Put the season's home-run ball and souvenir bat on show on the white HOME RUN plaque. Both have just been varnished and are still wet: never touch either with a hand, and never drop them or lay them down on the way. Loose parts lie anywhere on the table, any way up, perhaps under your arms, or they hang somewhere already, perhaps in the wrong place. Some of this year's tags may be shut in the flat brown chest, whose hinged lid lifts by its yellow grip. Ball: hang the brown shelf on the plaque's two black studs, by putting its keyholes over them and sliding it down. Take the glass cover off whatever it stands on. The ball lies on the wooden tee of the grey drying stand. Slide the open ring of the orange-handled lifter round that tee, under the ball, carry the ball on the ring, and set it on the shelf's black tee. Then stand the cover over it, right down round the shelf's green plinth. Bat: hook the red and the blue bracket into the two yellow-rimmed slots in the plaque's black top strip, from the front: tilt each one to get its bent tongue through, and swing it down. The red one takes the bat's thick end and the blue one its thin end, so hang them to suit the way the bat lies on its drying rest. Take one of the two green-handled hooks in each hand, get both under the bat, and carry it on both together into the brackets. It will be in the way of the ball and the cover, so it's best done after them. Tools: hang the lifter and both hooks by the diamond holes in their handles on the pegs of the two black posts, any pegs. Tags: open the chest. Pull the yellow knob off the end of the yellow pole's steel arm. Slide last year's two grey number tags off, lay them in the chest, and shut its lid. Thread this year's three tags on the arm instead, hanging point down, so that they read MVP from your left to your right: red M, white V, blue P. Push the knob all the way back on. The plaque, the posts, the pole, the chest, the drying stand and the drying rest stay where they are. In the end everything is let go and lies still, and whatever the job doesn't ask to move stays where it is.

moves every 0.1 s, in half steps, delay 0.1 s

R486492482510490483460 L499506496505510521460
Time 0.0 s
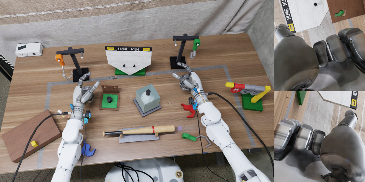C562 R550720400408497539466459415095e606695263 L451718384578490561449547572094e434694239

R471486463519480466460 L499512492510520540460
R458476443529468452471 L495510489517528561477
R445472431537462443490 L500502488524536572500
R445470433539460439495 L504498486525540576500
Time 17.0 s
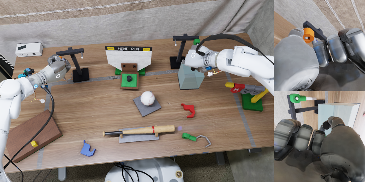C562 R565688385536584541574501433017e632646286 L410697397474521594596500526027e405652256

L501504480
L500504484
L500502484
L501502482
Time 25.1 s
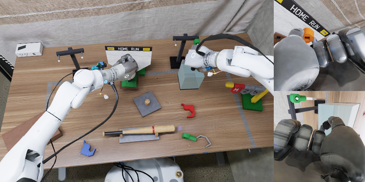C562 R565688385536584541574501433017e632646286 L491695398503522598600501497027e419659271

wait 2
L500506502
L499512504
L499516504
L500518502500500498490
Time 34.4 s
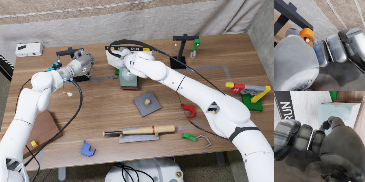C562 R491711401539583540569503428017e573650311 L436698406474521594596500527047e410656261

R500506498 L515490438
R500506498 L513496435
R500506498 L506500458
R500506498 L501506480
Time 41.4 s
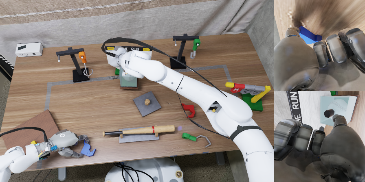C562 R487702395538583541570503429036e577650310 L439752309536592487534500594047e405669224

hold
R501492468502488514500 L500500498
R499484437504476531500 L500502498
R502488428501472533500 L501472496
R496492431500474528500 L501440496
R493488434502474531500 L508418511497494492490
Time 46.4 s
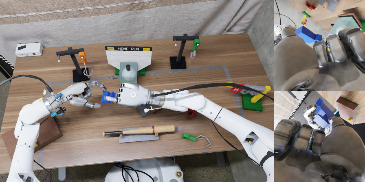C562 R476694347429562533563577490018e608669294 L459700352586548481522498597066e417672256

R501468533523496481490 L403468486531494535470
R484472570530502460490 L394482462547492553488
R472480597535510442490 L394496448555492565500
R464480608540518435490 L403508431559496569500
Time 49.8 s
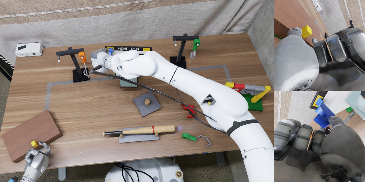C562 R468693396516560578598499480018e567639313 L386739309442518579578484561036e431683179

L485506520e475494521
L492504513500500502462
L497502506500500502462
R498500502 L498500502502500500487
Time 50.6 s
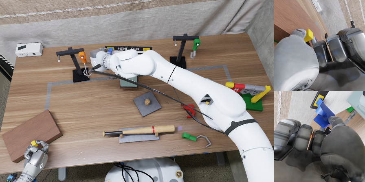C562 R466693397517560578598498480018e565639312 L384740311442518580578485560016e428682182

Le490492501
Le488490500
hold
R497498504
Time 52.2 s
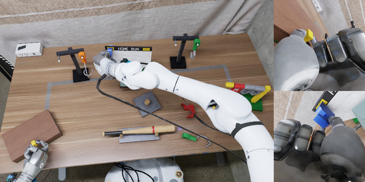C562 R469697400510537592600499490018e573645312 L384740311442518580578485560016e427681182

R505524495520494499490 Le492492501
R505524497519494497490
R504526499519494497490
R504520501522494499490
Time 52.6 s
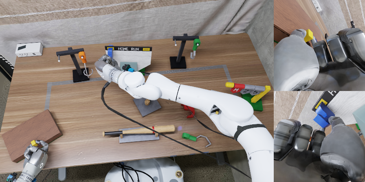C562 R469699401506522597600498494018e576650311 L384740311442518580578485560016e426681182

R504518501522492499490
R502514498512496500490
R503510496
R500506498
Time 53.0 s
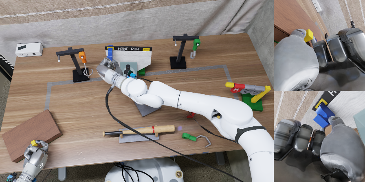C562 R470701401503512599600499497018e578653310 L384740311442518580578485560016e426681182

R502504498
R500504498
R500504498
hold
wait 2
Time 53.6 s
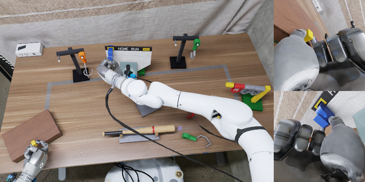C562 R470702401503512599600499497018e578653310 L384740311442518580578485560017e425679181

hold
R500510500506500499490 L497468508491500495490
R500518500514500498490 L496438514481500489490
R500524502518500499490 L489420521474500486490
R499522504520500499490 L482418526470500486490
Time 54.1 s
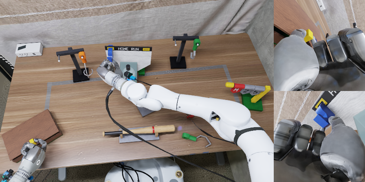C562 R470703402504503600600499496018e577655309 L383733313443533575576485564017e419673181

R500514502512500500527 L475422533468500485490
R500508500504500499527 L470424538470500486490
R498502500500498500520 L465432543470498486490
R498500500500498500505 L461436549470498484490e435426602
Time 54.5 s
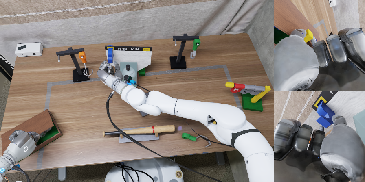C562 R469704402503497600600499497037e576658308 L379722318449558564573490567017e407660191

R497492467 L461444549474498486490e444426605
R495484435 L463456543475500490490
R507484408490510513500 L471468534481500493490
R526488401482524528500 L474476529485500494490
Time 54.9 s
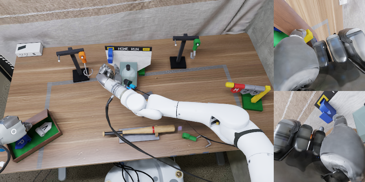C562 R470702392507499600600502493038e580660307 L374715325456573552572495569017e399648208

R561510412472540538500 L478482523489498494490e491474563
R584526423465548545500 L481484521488498496490e494486556
R607542445462550541500 L484484524491500495490
R615550458460546537500 L485484522493500495490
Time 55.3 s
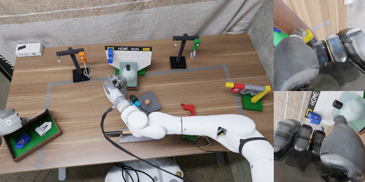C562 R487706377535526590588523459038e588668301 L372713329460579545572497569017e397643219

R621552471463542533500 L488488512e500510530
R623552477463540533500e565536453 L493490509e502524512
R624554484465538531500e570530451 L499492506
R625554486465536531500 L501494506
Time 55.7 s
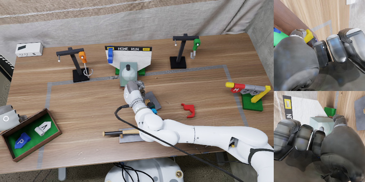C562 R511717372548557567567526430038e600674293 L371713330460581543572498570016e397644224

R627552488465536529500 L501494504
R627548490467536530500 L501494504e503524505
R626546492469536532500 L502496502e503526505
R628546492471536532500 L503494505
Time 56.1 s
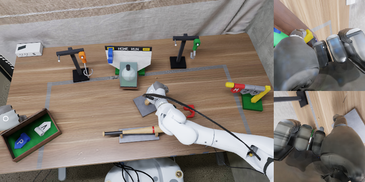C562 R535729369546581537542517411038e615674285 L370712330460581543571498570016e397646224

R630544493473538530500 L504496503
R631542491473540532500 L502498502
R611536490478536529500
R594528493482532526500
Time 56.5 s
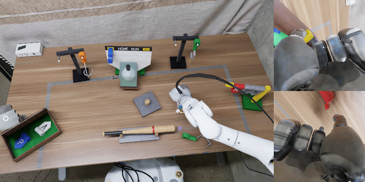C562 R559739366532595508514504401038e627670276 L370712330460581543571498570016e397647224

R551514497490518515500
R525502506499506504500 Le501512504
R501496504 Le501512504
hold
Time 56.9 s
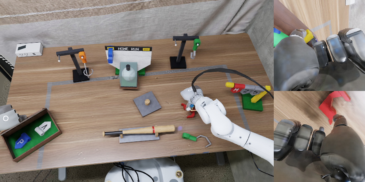C562 R565741365525597502507500400038e631668272 L370712330460581543571498570016e397648224

hold
hold
hold
hold
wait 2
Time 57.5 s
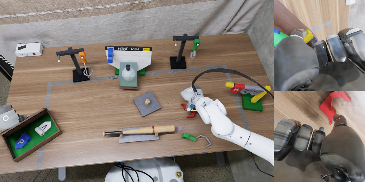C562 R565741365525597502507500400038e631668272 L371712330460581543572498570016e397648225

R507522497498502498500 L497496504498500498490
R513544492 L495494509496500497490
R516552490 L490492511494498497490
R514548490 L488492512
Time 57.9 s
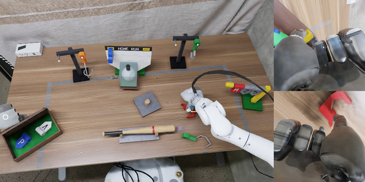C562 R567746365526597502506500400038e631669271 L371712331462582542572498570016e397648228

R509534495 L488492512496498497490
R507528497 L488492512494500497490
R504518499500502500460 L488492512494500497490
R503510496500500500460 L488492510494498497490
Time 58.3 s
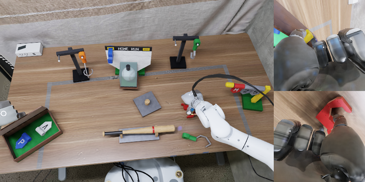C562 R568751365526597502506500400021e630671270 L369711333463585539572499569016e397646234

R502506498500500500482 L491494507
R503506496498500500482 L493496505
R503504496498500500482 L496498501
R503504496
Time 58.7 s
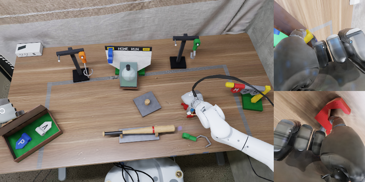C562 R568751365526597502506501400021e631670270 L368711334464586537571500570016e398645237

R501504496
R501504496
R502504498
R502504498
R500504498
R500504498
R502504498
R502504498
R502504498
R502502498
R502502498
R500472500 L498500500500500500523
R500442502502500500490 L498500500500500500523
R494422513501502504490 L498500500500500500516
R489414523499504506490 L501512494
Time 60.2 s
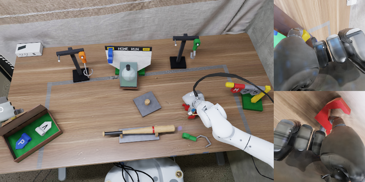C562 R569745363525597499505497400021e632668271 L368708335464585539571499570033e397644236

R478416525490508513490 L510494483498502502500e493480479
R468416528485512522490 L520470477e491468464
R439408532480518542490 L536462475499502504507
R415402530476522555490 L561466483502502502507
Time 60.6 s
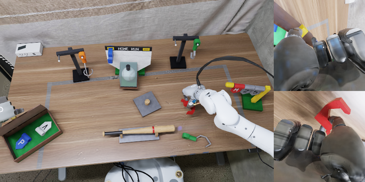C562 R561733363508598482499482402021e630666276 L372702333464584540571497570036e397642231

R399400530477522563490 L604476493506504503500
R392404531479522564490 L630484499507504505500
R393410529483524562490 L648494499507506505500
R392414523483524560490 L649494501510508503500
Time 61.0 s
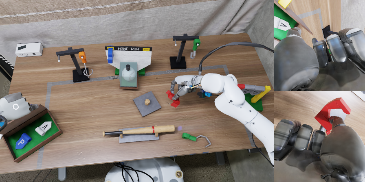C562 R539716366463586466498462407021e622671280 L395696335462581546572495569039e397645222

R392416521483522558490 L650488510512510502500e510540473
R392414521486522555490 L648486513514510504500e505520479
R394414521486524553490 L646492513513512506500
R396412521487524551490 L650494512514516504500
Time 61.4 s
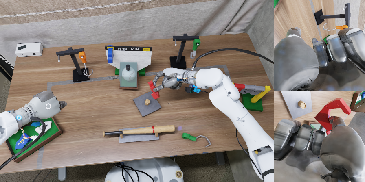C562 R516701368428560464501450413021e610681282 L424691338463574556577490564039e399653219

R412424520488522543490e431536500 L654492514514518502500
R428434520491520535490e437528499 L653488518516518502500
R465462515497512518490 L655484518518520505500e510530542
R489480506501504506490 L655484518518522505500e514536557
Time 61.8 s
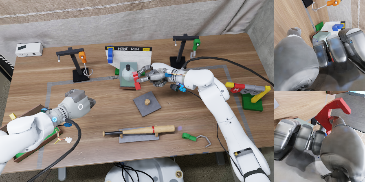C562 R501690370413538469505444417021e599687281 L452690342468567567583486554039e400657224

R505492509 L659478521520526503500
R505492509 L656474523522528503500
R505492507 L657474519521532505500
R505492507 L659472517521532505500
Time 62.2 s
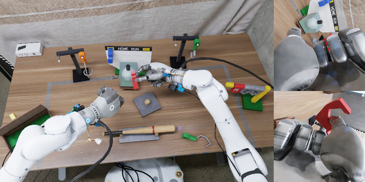C562 R501690371413538470504444417021e597688281 L481686346479556580592483536039e405664236

R503494505 L639474514521530507500
R501496504 L622478512519528507500
R502496502 L572486504512518504500
L533494499502508500500
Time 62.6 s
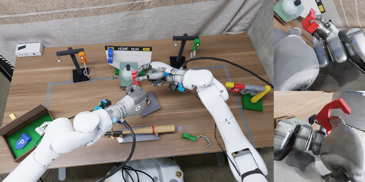C562 R501689371413539471504445417021e597687281 L502682349491545589597484518039e411670248

L506500499
hold
L500504500
L500504500
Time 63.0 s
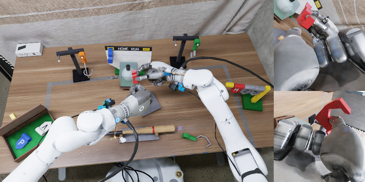C562 R501689371413539471504445416021e597687281 L503682349491545589597484518039e412670250

hold
hold
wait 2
L497512518
L493524537
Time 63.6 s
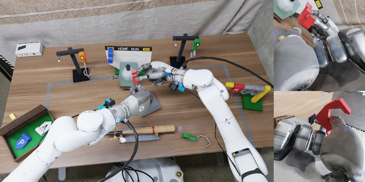C562 R501689371413539471504445416021e597687281 L503683350491545589597484517039e412670250

L492526539
L495520534
L498512528502500498500
L499508524
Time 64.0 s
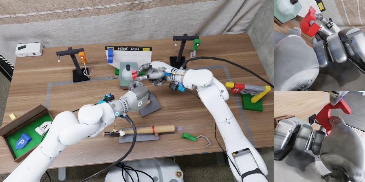C562 R501689371413539471504445416021e597687281 L501687357491544589597484518039e413671252

L500504512500500500460
L501500504500500500460
L500498502500500500486
L500498500500500500486
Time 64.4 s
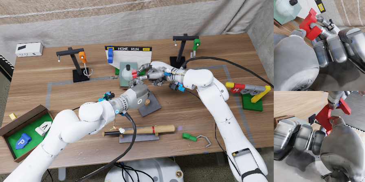C562 R501688371413539471504445416022e597687281 L501688359491545589597484517017e414671252

L500498502500500500486
hold
R500502500500500500526
R500502500498500500526
R500502500498500500521
R498500500500500500505
